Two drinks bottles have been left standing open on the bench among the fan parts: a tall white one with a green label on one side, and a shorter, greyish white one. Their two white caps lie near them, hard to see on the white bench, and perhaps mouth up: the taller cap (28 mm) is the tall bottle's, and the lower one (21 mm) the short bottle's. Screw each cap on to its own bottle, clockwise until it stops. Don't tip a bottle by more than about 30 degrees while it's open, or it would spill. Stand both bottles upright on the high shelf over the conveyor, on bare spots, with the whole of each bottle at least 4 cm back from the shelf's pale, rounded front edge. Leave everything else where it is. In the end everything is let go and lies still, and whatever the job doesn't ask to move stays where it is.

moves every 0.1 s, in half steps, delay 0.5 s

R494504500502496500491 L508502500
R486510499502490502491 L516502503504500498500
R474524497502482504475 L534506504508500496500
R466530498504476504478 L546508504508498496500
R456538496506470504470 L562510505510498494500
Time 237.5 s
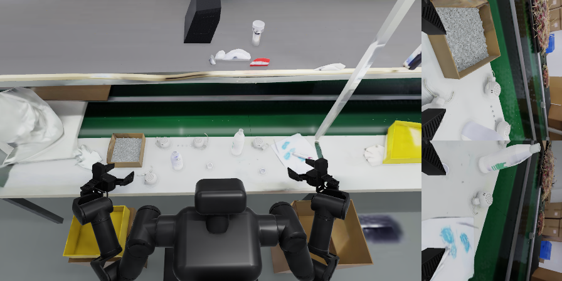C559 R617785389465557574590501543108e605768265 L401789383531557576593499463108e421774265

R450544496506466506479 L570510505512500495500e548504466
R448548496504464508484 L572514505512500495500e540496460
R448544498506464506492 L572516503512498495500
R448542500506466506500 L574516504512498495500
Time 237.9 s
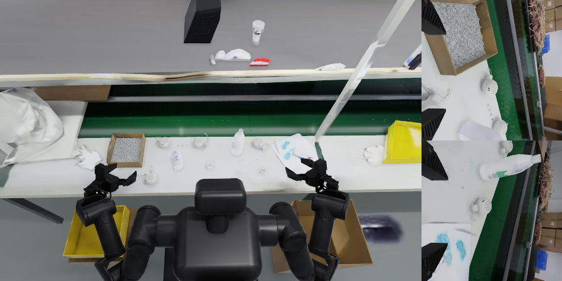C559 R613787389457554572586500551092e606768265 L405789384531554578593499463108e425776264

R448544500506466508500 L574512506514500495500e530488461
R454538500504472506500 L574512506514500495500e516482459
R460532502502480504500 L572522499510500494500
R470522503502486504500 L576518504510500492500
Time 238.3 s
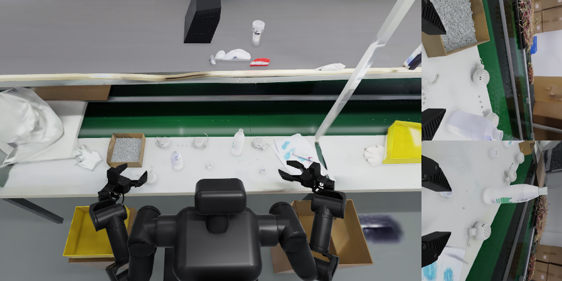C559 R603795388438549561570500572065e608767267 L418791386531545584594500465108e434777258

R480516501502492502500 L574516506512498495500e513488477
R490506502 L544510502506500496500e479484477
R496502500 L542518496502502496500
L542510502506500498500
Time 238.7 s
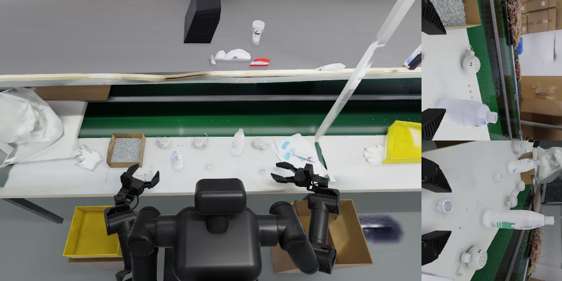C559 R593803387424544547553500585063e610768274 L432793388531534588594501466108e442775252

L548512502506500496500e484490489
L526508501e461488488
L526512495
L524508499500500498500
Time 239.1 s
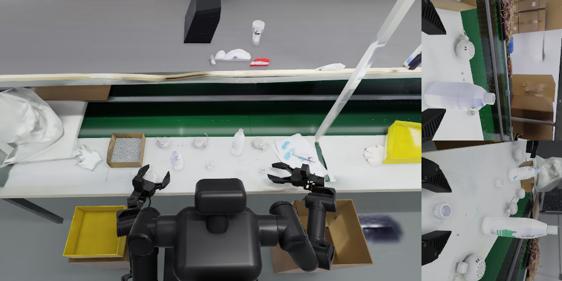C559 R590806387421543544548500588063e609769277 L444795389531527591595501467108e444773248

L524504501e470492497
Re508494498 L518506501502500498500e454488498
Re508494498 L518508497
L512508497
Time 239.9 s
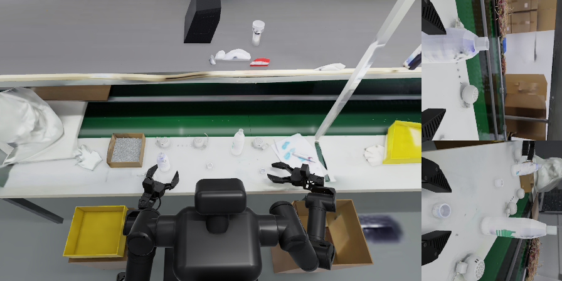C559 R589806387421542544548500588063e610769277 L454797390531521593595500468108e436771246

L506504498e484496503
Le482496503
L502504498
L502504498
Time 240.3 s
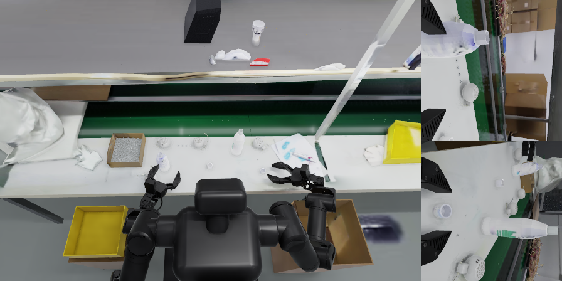C559 R589806387421543543548500588063e610769276 L456797390531521593595500468108e431769246

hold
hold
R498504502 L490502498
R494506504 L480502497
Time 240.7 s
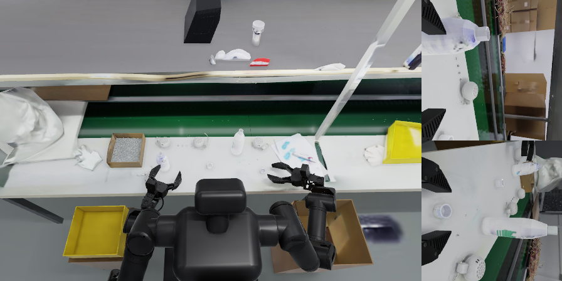C559 R589806387421543543548500588063e610768276 L458797390531521593595500468108e429769247

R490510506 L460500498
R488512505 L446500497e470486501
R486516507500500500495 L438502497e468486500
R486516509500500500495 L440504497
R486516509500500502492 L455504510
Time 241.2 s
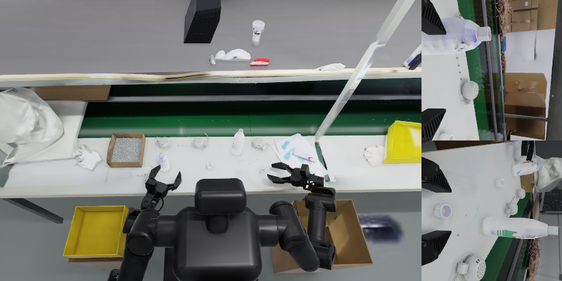C559 R589806387421543543548500588063e610769276 L457797390531521593595499468108e428768247

R488514507500500500494 L471506521
R488514507500500500492 L492506538502500500488
R488512507502500500495 L506508548502500500488
R490512508500500500494 L518508553500500500483
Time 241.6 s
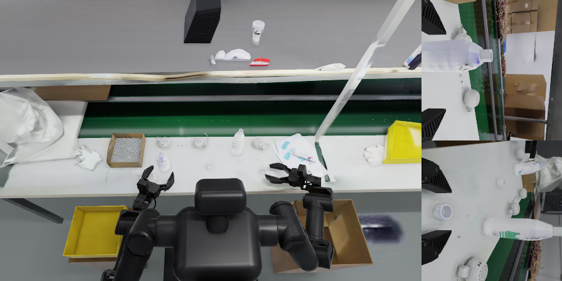C559 R587809388421543543548500588061e609769277 L447797389532521593595499468108e424767247

R492508506 L518508551500500500488
R494504506 L514504539502502500491
R496504504 L509504526500500500495
R498502504502500500460 L505502514500500500460
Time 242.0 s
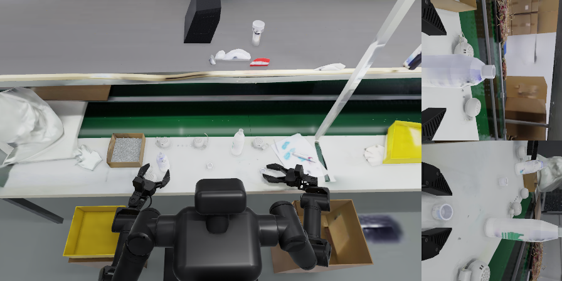C559 R584812389421543543548500588053e608770279 L442799394531521593595500468104e422768251

R498502504502500500460 L504500506500500500460
R498500502500500500462 L500500502500500500460
R500500502500500500474 L500498500500500500460
R500484502500500500474 L500494500500500500460
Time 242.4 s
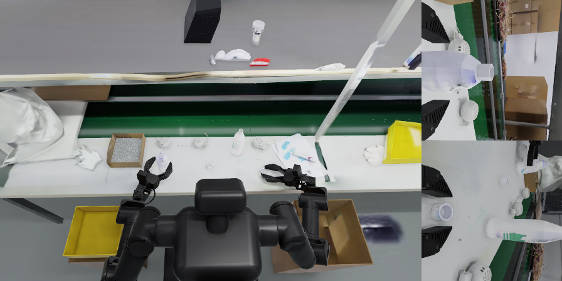C559 R583814390421543543548501588049e607771279 L445801403531521593595500468088e423773259

R500470502500500500474 L500490500500500500460
R498448500502498502490 L500482502502502502460
R496436500504496504490 L500476502
R484432503510496504490 L504470500502504500490
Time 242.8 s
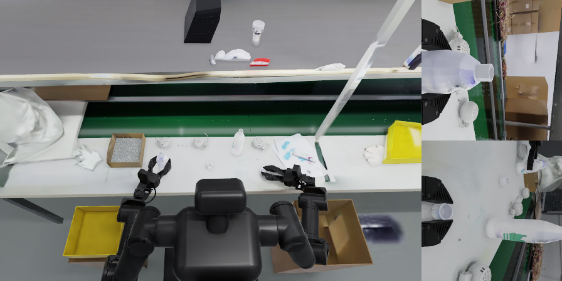C559 R583814390420542543548500588027e607771280 L446801404531521593595499468059e423773260

R474434503512494503490 L508466498500508500490
R468438502514494505490 L514464497500512500490
R468436504514494505490 L516460497502514500490e488496503
R466438504514494505490 L520464495502516500490e486496507
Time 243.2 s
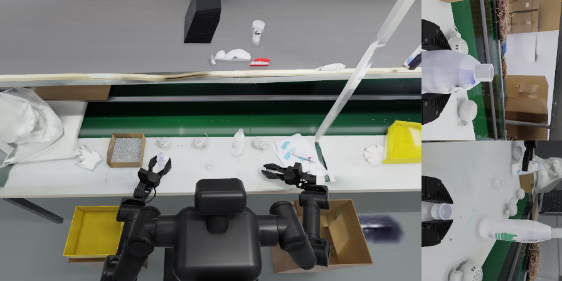C559 R582807391419541543547500588027e608770279 L446799404532521592595500467059e422773260

R466436506516494505490 L522462497502518500490
R466434506516494505490 L524464497502520502490
R466434506516494505490 L524464499502520502490
R466434506514494505490 L526464497502520500490
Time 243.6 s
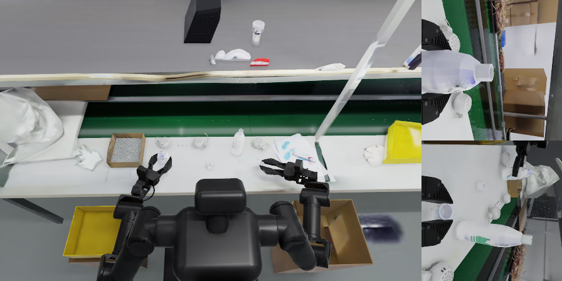C559 R576794391417535543543494590027e608770278 L449794403539521590592499461059e418771261

R464436506514494505490 L526462497502520500490
R462434506516494505490 L526464497502520500490
R462436506514494505490 L524464497502520502490
R464436504514494505490 L526466497502520502490
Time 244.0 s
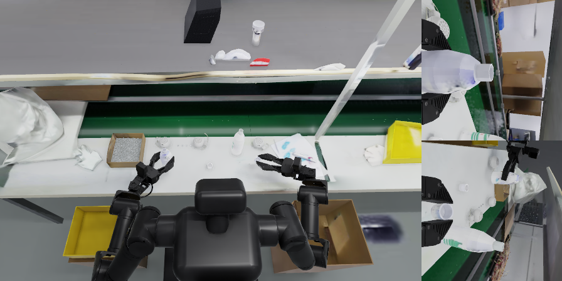C559 R569781392413528542539486591027e606771279 L455787402551521583586499448059e414770263

R464434504516492505490 L526464497502520500490
R464434506516492505490 L528464495502522500490
R462434506516494505490 L526468497502522500490
R462436504514494505490 L526468497502520500490
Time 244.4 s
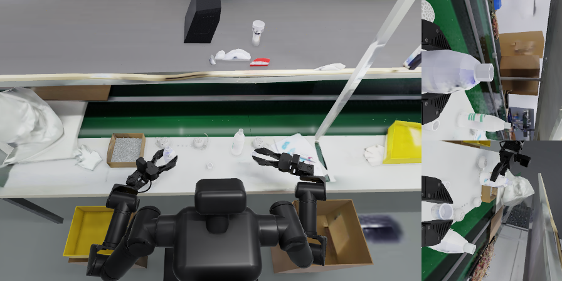C559 R562768393411521541536478591027e605772281 L460781400563521575577499436059e409768268

R462436504514494505490 L528468497500520500490
R464434504516494505490 L528468495500520500490
R464434504516492505490 L526468497502520500490
R464434504514492505490 L528468495502520500490
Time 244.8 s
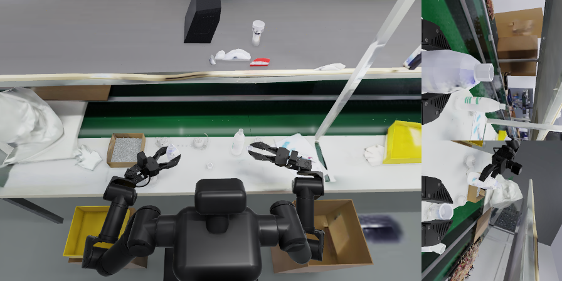C559 R554755394409514538533470590027e605773285 L466775399574521564565500424059e404766275

R462434504514494505490 L528468495500520500490
R462434504516494505490 L528468495500522500490
R462434504516492505490 L526468497502522500490
R464434504516492505490 L526468497502520500490e504498548
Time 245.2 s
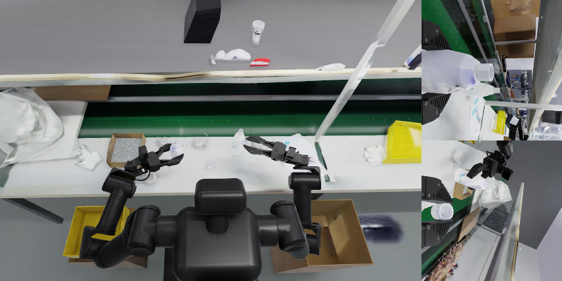C559 R547743395407507535530462587027e603774291 L472769398583521552553500415059e401764282

R464434502516494505490 L526468497500520500490
R462434502514494505490 L528466497502520500490
R462434502514492505490 L528466497502520500490
R470446503512494505490 L528466495500520500490
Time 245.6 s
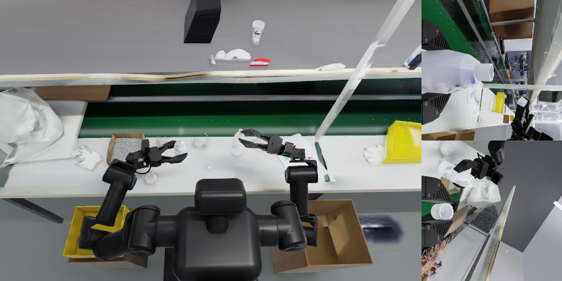C559 R539730396405501531527454585027e602774299 L478763396590521538539499408059e399762291

R478458503510496504490 L528466495500520500490
R490478502551502490490 L528466495502522500490
R498492500593508478490 L528466495502522500490
R498502502605508475490 L528468497502520500490
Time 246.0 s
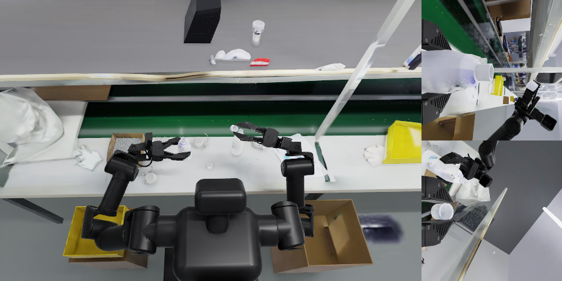C559 R532717397404495526525447581027e600773308 L484757395595521524525500403059e399761301

R498502504609508473490 L528468497500520498490
R498500504613510471490e488466578 L530468495500520498490
R500498506617510472490e488454586 L530468497502520500490
R502498504619510472490e476448593 L528466495502522500490
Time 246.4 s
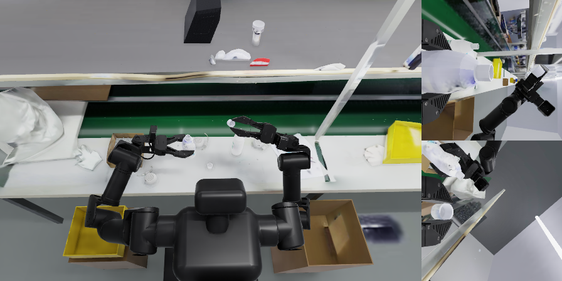C559 R528710397403491524522426563027e597772315 L489750393597521509509500400059e401759311

R504494506619510472490e529440567 L528466495500522500490
R504488506619510474490e567454519 L528468497500520500490
R510504500632512464490e577480476 L528468495502520500490
R508510494615506471490e576488464 L528468495502520500490
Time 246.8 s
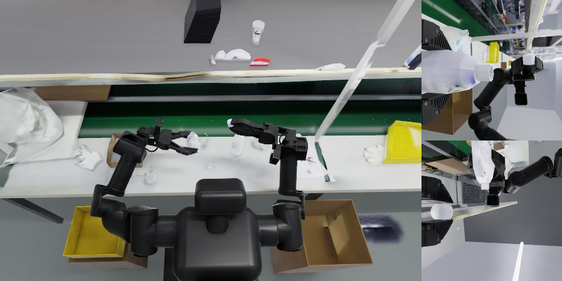C559 R528711397403491523507400494027e593769325 L495745392598521494494500400059e405757321

R512510493601498479490e576490458 L530466495500520500490
R511504484595488490490e564492463 L528466495500522500490
R499492474590478500490e545494472 L528468495500522500490
R486490463584470508490e525496487 L528470497500518500490
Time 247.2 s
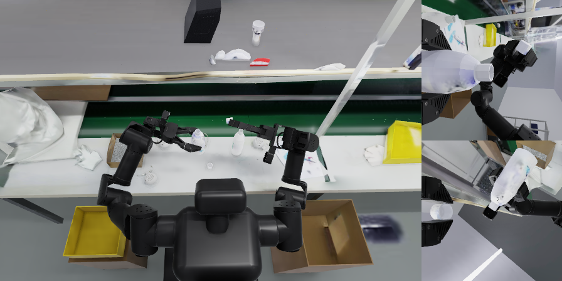C559 R526708398404488525495420441027e595762335 L500738390595521479479500402059e410754331

R472488457576464512490e502498502 L526470497502518498490
R464490456563464515490 L520476497502516498490e515464531
R461492468545468516490 L516482497500512500490e503464522
R472496491518484509490 L508494500
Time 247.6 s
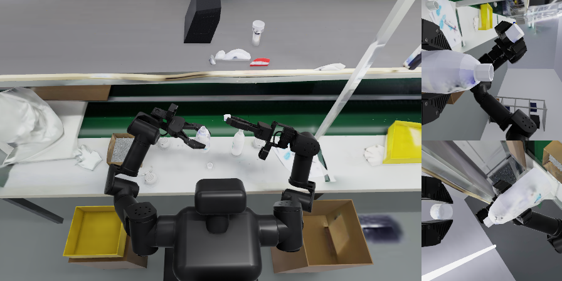C559 R524706401405481524491441420027e601761332 L506732389591521464463499407059e417750341

R484488499510490508490 L506494500
R488484497514490511490 L506492498500504500490
R484488499512492509490 L504492498
R488490499510492506490 L504494498e490480506
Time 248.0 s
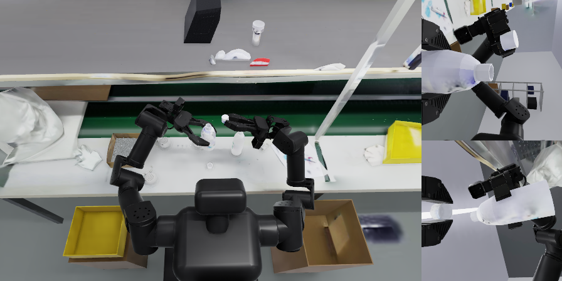C559 R520703395406467495513479403027e601760333 L511727388586520453452500412059e422744347

R490490500508494506490 L504496498e486478505
R490490500508494506490 L500502502
R490490498508494506490
R490490500508494506490
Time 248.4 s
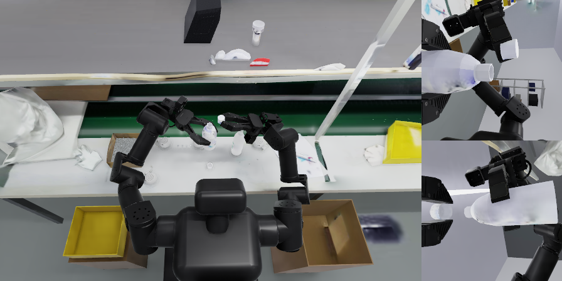C559 R517701394409462483523490403027e597760336 L512726388585521451450500413060e422742349

R494492500506496504490e506488510
R496496502e514490505 Le492486504
Le492486504
hold
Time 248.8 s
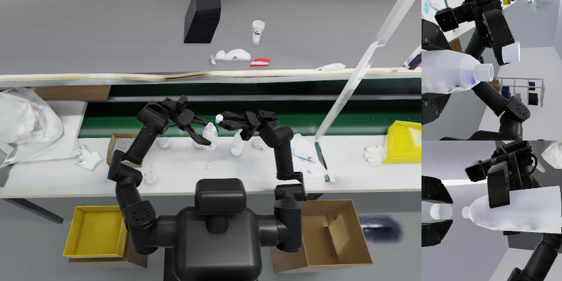C559 R515700394412459476528496404027e593759339 L512726388584521451450500414060e421739350

hold
hold
hold
hold
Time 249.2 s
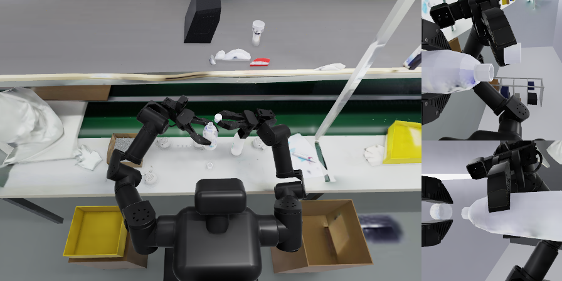C559 R514699393414457473530500405027e593758340 L512725388584521451450500414060e420738350

hold
hold
hold
hold
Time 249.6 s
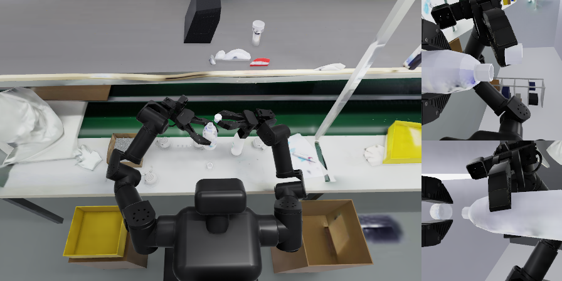C559 R513699394414457473530500405027e593758341 L512725388584521451450500414060e420738350

R488500495
R476500491
R471508485
R469516484
R475516489e504504492
R480512491e508500496 Le492484502
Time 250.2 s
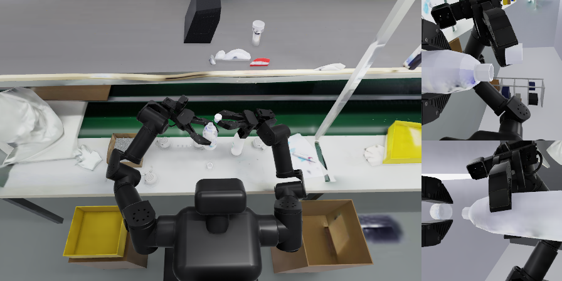C559 R513698394414457473530500405027e593758340 L512725388584521451450500414060e420738350

R490516496 Le490482504
R496516498
R500518498
R500520498
